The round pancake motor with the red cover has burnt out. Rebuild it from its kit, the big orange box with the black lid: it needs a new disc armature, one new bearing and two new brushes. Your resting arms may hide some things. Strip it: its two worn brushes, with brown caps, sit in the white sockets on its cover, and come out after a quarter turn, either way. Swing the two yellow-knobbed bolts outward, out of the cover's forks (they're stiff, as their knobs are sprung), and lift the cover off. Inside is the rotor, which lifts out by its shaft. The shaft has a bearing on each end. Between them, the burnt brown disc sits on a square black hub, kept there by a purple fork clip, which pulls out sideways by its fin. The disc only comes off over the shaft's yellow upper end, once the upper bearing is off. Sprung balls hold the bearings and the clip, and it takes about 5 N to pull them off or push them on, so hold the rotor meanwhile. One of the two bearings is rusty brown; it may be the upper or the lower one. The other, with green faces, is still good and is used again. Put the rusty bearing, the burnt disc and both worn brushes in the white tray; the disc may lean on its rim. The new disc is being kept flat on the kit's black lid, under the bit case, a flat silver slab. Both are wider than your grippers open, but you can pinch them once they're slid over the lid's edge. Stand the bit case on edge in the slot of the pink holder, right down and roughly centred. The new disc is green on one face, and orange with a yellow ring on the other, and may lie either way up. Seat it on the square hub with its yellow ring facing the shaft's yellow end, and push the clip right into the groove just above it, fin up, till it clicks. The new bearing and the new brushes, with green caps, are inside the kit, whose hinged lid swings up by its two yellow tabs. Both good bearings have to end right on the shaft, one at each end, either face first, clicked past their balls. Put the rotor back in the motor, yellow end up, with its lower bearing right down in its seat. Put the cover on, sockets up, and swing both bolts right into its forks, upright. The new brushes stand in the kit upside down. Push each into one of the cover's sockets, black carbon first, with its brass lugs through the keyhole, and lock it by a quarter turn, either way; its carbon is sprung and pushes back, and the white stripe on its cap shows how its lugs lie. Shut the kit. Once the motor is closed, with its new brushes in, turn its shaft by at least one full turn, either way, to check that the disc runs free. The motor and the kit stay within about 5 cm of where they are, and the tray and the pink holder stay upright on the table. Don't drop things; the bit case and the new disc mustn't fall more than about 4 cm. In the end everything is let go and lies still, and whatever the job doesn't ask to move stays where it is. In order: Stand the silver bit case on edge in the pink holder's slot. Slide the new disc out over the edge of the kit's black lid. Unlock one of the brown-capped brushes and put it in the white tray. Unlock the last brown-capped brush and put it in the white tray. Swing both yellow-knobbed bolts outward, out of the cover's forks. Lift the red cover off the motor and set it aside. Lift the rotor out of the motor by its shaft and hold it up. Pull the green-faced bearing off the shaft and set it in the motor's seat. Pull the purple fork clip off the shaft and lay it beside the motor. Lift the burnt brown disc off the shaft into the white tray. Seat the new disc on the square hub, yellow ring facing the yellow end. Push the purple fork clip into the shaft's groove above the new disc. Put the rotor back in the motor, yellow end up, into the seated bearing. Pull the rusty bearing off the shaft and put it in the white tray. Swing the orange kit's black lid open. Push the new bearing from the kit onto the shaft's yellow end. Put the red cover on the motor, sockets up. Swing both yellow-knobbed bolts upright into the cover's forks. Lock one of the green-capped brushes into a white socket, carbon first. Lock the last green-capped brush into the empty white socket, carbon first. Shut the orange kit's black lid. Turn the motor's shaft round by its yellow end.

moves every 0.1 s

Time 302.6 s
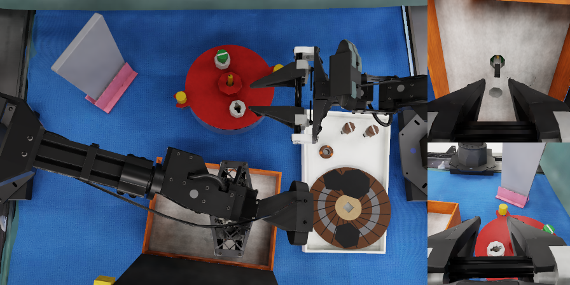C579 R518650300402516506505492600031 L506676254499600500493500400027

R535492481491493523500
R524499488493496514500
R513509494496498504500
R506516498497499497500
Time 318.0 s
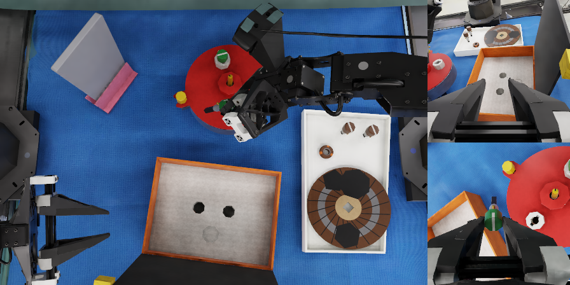C579 R507649295439579508559538572019 L459641246595530508503518402027

R509503512489519472490 L466482451502500518500
R510503511490519472490 L466482451503500518500
R511503512490520472490 L485492465501500513500
R510501511490520473490 L505502476500500508500
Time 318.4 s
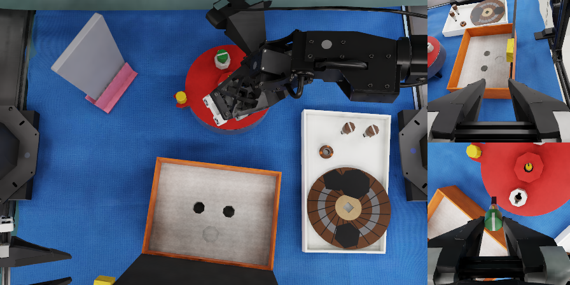C579 R510649297471595506584522550019 L450637232588547510499523403027

R508500512490520474490 L512503489499499503500
R508500511490520474490 L509499494
R506507509493514481490 L504497495
R505516507496508487490 L502497495
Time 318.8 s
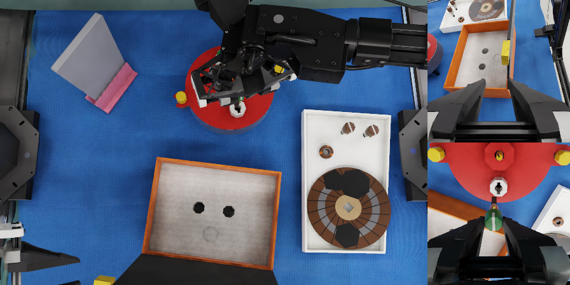C579 R511649299497600499596503529019 L452639232586549511500523403027

R502519505498503494490 L502496495
R501519504499502497490 L502496496
R501513503 L502497498
R504509503 L501499498
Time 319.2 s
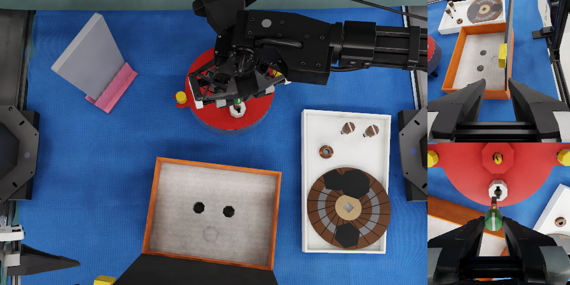C579 R510653300499600498596501527019 L452638230587549510499522402027

R504506504
R504506504
R503505503
R504505504
R503504503
